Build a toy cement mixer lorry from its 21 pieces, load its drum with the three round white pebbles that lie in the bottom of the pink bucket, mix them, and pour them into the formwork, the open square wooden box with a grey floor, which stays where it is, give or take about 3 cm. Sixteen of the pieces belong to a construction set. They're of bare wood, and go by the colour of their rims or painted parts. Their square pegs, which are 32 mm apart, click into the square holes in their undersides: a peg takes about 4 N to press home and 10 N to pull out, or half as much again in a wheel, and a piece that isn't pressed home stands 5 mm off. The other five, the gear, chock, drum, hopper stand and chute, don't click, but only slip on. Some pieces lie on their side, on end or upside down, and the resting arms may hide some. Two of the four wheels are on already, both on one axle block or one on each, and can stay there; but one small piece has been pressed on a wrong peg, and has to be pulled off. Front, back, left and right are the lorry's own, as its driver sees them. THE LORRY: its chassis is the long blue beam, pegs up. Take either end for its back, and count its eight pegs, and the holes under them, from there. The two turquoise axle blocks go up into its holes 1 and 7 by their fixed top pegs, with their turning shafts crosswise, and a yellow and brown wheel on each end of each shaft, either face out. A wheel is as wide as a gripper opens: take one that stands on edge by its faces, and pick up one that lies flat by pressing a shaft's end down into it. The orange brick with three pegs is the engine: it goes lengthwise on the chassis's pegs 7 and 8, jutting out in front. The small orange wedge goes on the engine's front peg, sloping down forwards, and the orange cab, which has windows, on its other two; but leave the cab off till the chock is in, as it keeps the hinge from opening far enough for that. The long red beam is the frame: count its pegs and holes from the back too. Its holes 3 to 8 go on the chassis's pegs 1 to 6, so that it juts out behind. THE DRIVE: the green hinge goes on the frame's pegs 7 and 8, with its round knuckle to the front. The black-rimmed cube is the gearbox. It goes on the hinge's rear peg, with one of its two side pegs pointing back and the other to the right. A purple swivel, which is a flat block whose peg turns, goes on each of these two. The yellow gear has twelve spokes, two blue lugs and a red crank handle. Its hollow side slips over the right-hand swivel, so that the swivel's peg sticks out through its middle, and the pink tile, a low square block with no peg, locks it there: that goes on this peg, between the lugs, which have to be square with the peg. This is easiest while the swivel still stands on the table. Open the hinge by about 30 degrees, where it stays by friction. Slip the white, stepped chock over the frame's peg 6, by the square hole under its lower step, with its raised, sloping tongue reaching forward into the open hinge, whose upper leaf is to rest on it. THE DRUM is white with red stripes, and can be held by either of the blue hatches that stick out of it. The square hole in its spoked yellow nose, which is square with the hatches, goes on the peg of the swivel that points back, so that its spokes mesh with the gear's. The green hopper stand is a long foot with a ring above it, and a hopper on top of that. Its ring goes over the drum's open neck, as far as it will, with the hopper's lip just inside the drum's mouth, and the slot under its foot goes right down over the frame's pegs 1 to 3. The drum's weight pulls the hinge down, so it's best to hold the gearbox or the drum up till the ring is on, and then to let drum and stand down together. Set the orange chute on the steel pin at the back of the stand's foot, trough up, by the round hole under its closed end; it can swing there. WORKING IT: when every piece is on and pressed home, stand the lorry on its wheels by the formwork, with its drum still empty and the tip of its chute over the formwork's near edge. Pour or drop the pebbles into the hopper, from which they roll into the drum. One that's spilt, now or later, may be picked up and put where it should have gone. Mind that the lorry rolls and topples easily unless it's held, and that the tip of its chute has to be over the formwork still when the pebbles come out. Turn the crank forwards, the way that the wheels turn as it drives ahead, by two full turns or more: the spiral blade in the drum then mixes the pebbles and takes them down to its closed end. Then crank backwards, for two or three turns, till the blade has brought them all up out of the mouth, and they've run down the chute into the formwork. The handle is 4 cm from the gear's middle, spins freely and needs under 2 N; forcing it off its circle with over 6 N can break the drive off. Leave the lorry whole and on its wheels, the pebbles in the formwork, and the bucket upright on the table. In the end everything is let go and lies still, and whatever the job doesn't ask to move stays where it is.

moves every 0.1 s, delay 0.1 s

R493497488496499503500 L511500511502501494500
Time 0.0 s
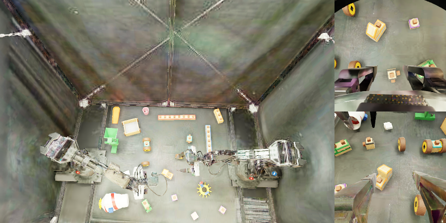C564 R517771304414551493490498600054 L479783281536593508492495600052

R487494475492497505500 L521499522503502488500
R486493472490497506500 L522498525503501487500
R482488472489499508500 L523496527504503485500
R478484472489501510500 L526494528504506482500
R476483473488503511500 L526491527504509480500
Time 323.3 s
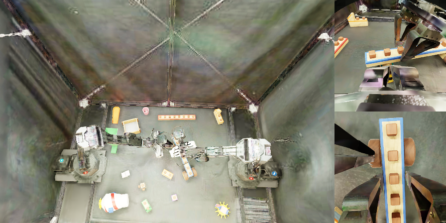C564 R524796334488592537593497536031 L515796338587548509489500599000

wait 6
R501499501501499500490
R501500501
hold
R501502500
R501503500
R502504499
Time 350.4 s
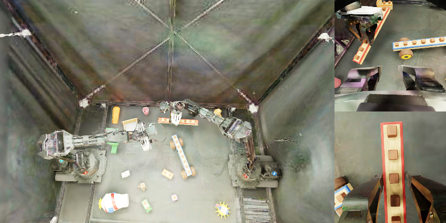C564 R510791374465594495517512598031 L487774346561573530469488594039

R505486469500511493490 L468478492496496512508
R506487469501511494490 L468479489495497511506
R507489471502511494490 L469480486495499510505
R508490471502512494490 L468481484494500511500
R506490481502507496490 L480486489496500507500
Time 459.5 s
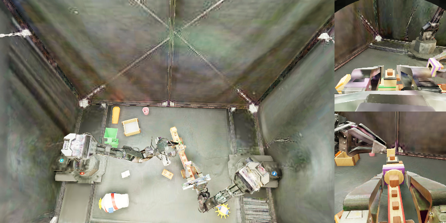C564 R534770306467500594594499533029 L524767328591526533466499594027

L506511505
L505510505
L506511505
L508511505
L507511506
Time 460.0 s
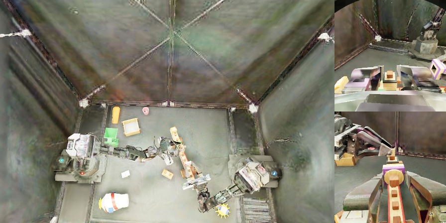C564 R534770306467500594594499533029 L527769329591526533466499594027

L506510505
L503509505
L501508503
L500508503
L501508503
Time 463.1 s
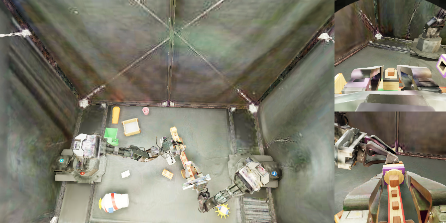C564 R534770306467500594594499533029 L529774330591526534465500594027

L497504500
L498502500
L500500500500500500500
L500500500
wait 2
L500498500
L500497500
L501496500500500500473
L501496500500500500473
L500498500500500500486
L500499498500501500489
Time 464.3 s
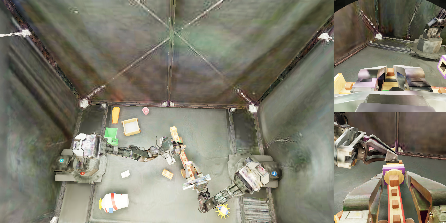C564 R534770306467500594594499533029 L529774331591526534465500594012

L500499498500501500489
L501498498500501500489
L501498498
hold
L501498498
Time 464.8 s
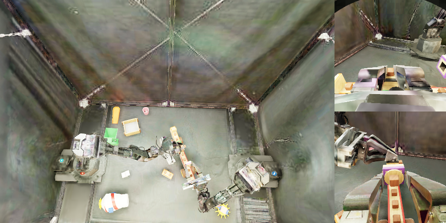C564 R534770306467500594594499533029 L529774331591526533465500594012

hold
R496511510
R493520517
R492523522
R495515516
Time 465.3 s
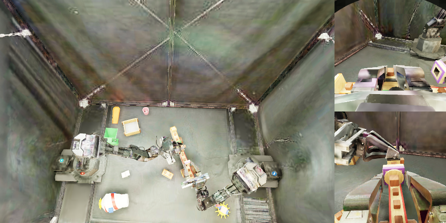C564 R532774310466501594594500534029 L529774331591526533465501594012

R496511513
R496510513
R497510514
R498509513
R499506509
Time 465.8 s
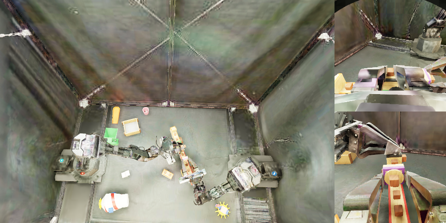C564 R530778315466501594594500534029 L529774331591526533465501594012

R499504508
R498502508
R498502510
R498501510
R499501510
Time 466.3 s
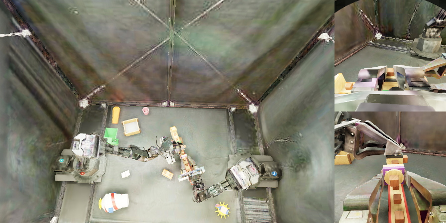C564 R529779318466501594594500534029 L529774331591526533465501594012

R499501506
R500500504
R501500502
R501501502
R501501502
R501501502
R501500502
hold
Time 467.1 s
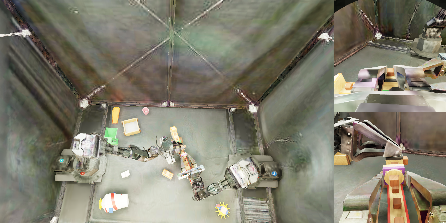C564 R529779320466501594594499534029 L529774331591526533465501594012

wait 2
R500500502
R501500505500500501490
R500500506
R500500506
R499499504
hold
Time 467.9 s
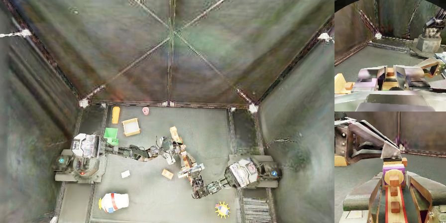C564 R529780322466500594594499534029 L529774331591526533465501594012

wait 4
R500498500
R500498501
R499498502
R499498503
R499498503
R500499503
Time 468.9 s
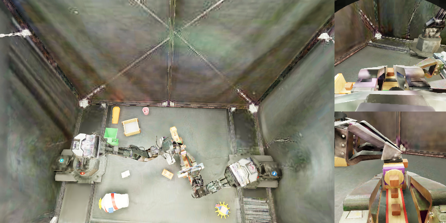C564 R528779322466500594594500534029 L529774330591526533466501594012

R500499502
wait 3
R500499504
R499500506
R498500507
R499500506 L500500498
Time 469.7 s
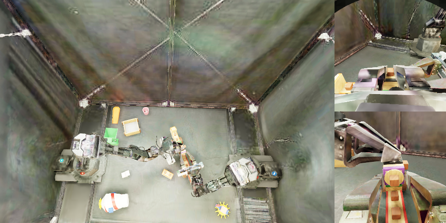C564 R528779324466500594594500534029 L529774331591526533465501594012

R499499507501501501490 L501501494501501500490
R500501508 L502502490
R500500508501502500490 L502501489
R501500510 L502503485500503501490
R502501512500504500490 L503503481500505501490
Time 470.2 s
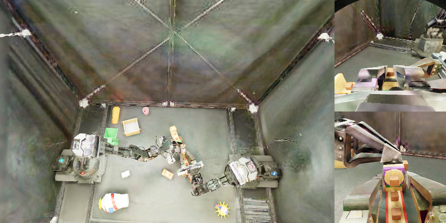C564 R528779325466500594594500534029 L529774332590526535464500593012

R502501512501504500490 L504503481500505501490
R503500514501505500490 L504503479500505501490
R503500517501506500490 L505503476500506501490
R503500517501506500490 L505503475500506501490
R503500517501505500490 L504503475500506501490
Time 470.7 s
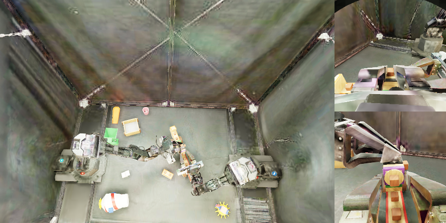C564 R528779325466500594594500534029 L529774332590526534464499593012

R503501516501505500490 L504503474500506501490
R503500516501505500490 L505502474500506500490
R503500515501505500490 L504503474500506501490
R503500515501505500490 L504504474500506501490
R503500515501505500490 L505503474500506501490
R503501515500505500490 L505503474500506500490
R503500515501505500490 L504503474500506501490
R503501515501505500490 L505503474500506501490
R503500515501505500490 L505503474499506501490
R503501516501506500490 L504503472499506501490
R502502518500506500490 L505503470500506501490
R503502519500506500490 L505503469500507500490
R504502520501507500490 L505503467500507501490
R504502520501507500490 L506503465500508501490
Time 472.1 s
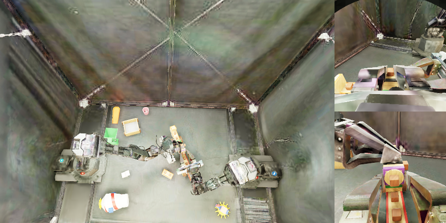C564 R527779326467500594594500533029 L529774332590526535464499593012

R504502522501507500490 L506504463500508501490
R504502521501507499490 L506503463500508501490
R504502521501507499490 L506503463500508501490
R504502520501507500490 L506503463499508501490
R505502521501507499490 L506504462500509501490
R504502520501507499490 L506504462500509501490
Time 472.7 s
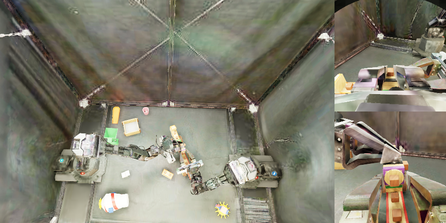C564 R527779327467500594594500533029 L529774333590526535464499593012

R504502520501507500490 L506503463500508501490
R504502520501507500490 L506503463499508500490
R505502520501507499490 L506503463499508501490
R504502519501506499490 L506504463500509501490
R504502519501506499490 L506503462500509500490
R504502519500506500490 L506503462500508501490
R504503519500506500490 L505504463500508501490
R503504519500506501490 L505504463500508501490
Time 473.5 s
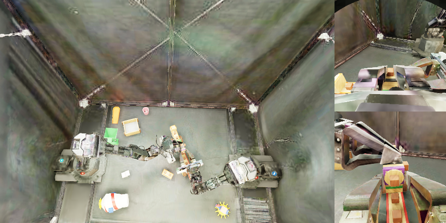C564 R527779327467500594594500533029 L529773333590526535464499593012

R503504518499506501490 L506503462500508501490
R503504518499506501490 L506503462500509501490
R503503518500506501490 L506504462500509501490
R503503517500506500490 L506503462500509501490
R503503517500506500490 L505504463500508501490
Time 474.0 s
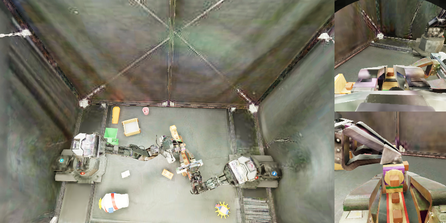C564 R527779327467500594594501533029 L529774333590527535464499593012

R503503517500506501490 L506503462500508500490
R503503517500506500490 L506503462500508500490
R503503517500506500490 L506503463500508501490
R503503517500506501490 L505504463500508501490
R503503517500506501490 L506504462500509501490
R504503518500506500490 L506504462499508501490
R503502514500505500490 L504503470500507500490
R503501512500504500490 L503502476500505500490
R503500509500503500490 L503502481499504500490
R503501509 L503501482499504500490
R502500508 L502501485499504499490
R502500506500502500490 L502501488499503499490
R502500506 L501501491
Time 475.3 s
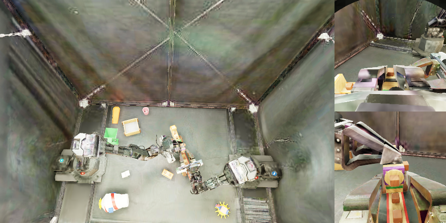C564 R527779327467500594594501533029 L529774333590526534465499594012

R502500504 L501501494500501500490
R502500503501501500490 L500501496
R502499502 L500501499
R501499502 L500502499
R501499502
